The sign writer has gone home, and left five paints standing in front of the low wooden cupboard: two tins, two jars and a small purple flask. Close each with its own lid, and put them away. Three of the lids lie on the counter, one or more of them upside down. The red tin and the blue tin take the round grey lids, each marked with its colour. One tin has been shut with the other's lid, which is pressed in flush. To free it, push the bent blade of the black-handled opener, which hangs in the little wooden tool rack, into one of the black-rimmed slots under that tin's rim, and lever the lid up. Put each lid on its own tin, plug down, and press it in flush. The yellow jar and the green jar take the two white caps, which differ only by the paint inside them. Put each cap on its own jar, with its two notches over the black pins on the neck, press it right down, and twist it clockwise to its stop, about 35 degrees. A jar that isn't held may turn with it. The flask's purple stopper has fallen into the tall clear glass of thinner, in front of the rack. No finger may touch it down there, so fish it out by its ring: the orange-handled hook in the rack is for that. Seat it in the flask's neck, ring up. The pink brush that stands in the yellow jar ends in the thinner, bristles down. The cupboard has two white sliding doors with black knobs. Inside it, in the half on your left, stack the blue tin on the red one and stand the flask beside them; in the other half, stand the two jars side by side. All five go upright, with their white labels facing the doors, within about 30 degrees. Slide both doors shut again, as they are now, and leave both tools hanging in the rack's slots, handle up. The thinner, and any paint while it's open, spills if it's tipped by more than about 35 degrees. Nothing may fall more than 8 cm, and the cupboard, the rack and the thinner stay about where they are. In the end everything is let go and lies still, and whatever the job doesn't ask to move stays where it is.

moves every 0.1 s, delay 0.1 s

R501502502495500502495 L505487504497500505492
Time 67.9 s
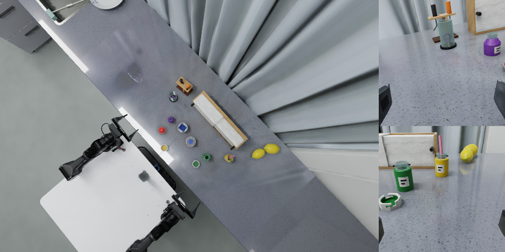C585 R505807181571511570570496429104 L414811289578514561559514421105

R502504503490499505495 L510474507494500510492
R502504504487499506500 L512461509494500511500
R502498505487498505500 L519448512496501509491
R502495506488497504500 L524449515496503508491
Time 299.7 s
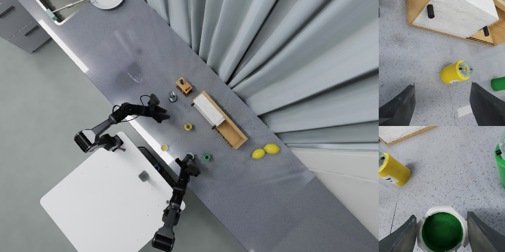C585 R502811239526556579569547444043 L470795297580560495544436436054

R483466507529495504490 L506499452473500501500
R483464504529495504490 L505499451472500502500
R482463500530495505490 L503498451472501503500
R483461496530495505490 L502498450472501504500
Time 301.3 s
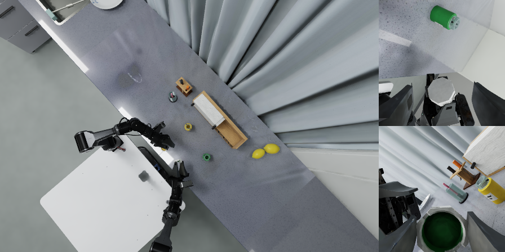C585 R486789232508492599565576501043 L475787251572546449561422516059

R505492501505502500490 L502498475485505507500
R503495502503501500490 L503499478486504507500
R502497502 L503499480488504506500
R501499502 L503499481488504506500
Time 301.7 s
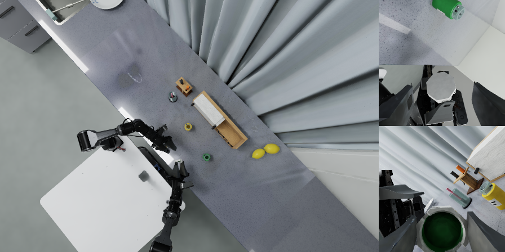C585 R487787232509488599565576503043 L477786246569545444566428523059

L502499481488505506500
L502499481488505506500
L501499481489505506500
L499499483491504505500
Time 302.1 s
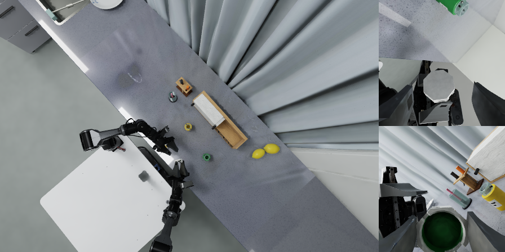C585 R487787232509488599565576503043 L479786244567544440569433528059

L497499485492504504500
L497499487493504503500
L497499488494504502500
L496499488494505502500
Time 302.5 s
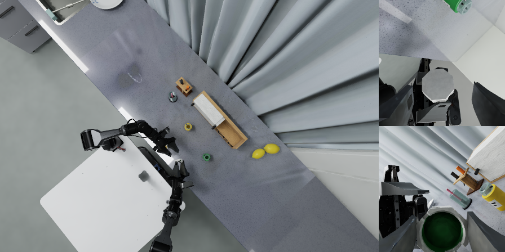C585 R487787232509488599565576503043 L480786243567544440570435530059

L496499488495505502500
L497499490496504501500
L498499494497502500500
L499499497
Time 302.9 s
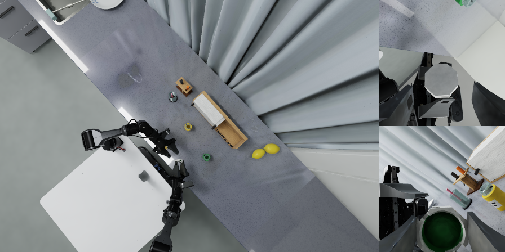C585 R487787232509488599565576503043 L479786240564542436572437530059

hold
L499502500
L499503500
L499503500
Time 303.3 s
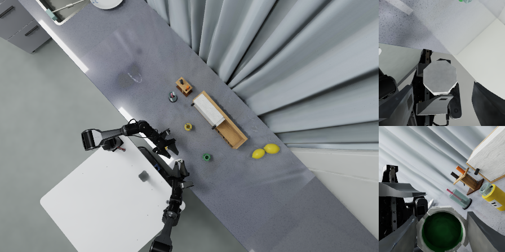C585 R487787232509488599565576503043 L479785240564541435572437531059

L499502500
hold
hold
hold
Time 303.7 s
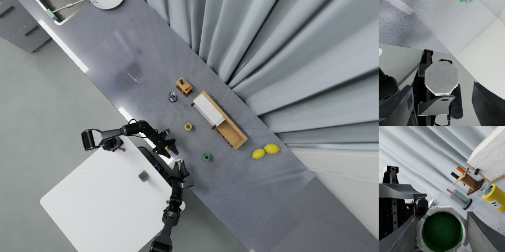C585 R487787232509488599565576503043 L479786240564541435572437531059

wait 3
L507504495
L513507491
L517509489501500499500
L517507491
L512501496501499497500
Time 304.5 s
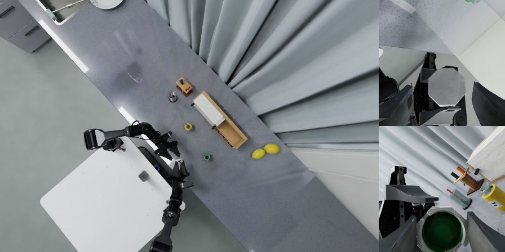C585 R487787232509488599565576503043 L482789237562542434573439530059

L510498496501499497500
L509497496501500497500
L509498495
L508498495
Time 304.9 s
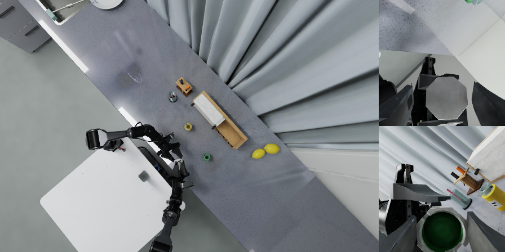C585 R487787232509488599565576503043 L484791235563542434573438530059

L508497495
L505495495500500498500
L502494496499501499500
L501493497
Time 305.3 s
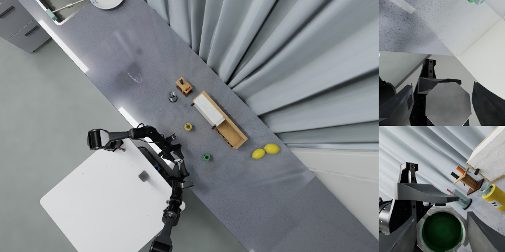C585 R487787232509488599565576503043 L486792233563541434573439530059

L500493498
L500493498
L500493498
L500493498
L500493498
L500494498
L499496499
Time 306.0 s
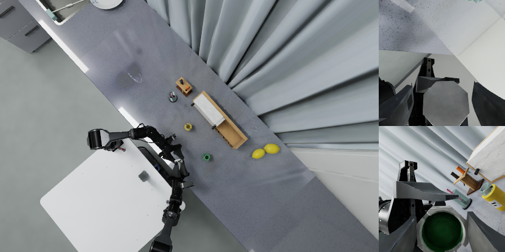C585 R487787232509488599565576503043 L486792233563541434573438530059

L499497500
hold
L500498500500499500460
L500499500501499500460
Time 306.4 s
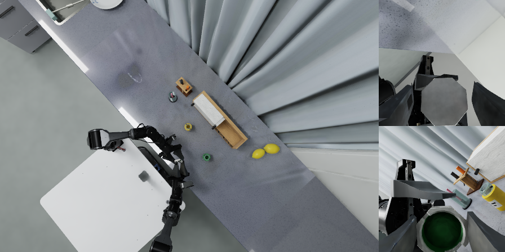C585 R487787232509488599565576503043 L486791232562540433573438530052

L500499501501499500460
L500500500501500500460
L500500500500500500460
L500500500500500499460
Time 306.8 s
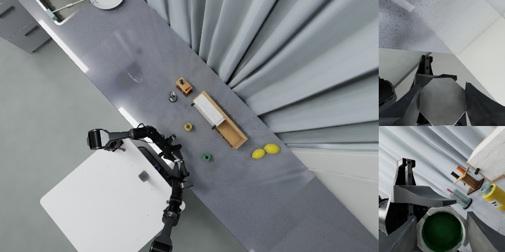C585 R487787232509488599564576503043 L486791232562541433573438530043

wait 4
R500500500500500500522 L495504505508502497490
R500500500500500500522 L491507511516503493490
R501501499500500501518 L489510513521506491490
L490511514523506490490
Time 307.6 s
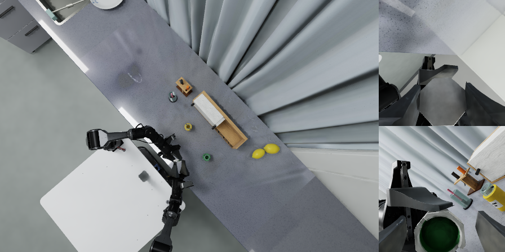C585 R487786232509488599565576504062 L484791233562543435570432523043

R503504485499502499500 L493511514521506491490
R506508471497504497500 L494511514521506491490
R505509470497504497500 L496509513516504493490
R513505487498509493500 L496509515517504493490
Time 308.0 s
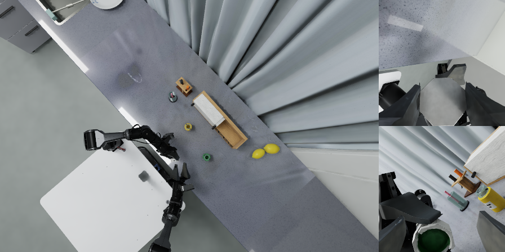C585 R488787227511488599566575501063 L481792235561550439563423501043

R522500503499514490500 L496510516519505492490
R529501510497518488500 L495511519522506491490
R532504512495520488500 L495511520523506491490
R531507511493519488500 L496510521523506491490
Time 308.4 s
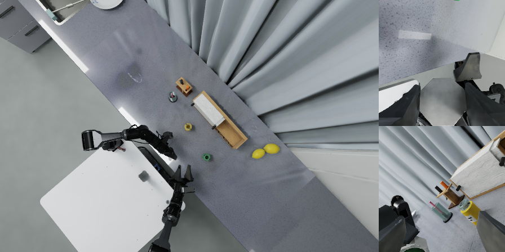C585 R495788227524489596573567489063 L478794237561555443555419480043

R530510510491519488500 L497510522523506491490
R527513508489518488500 L497510523524506491490
R524514507488517488500 L497510524524506491490
R522516506487516489500 L498509525524506491490
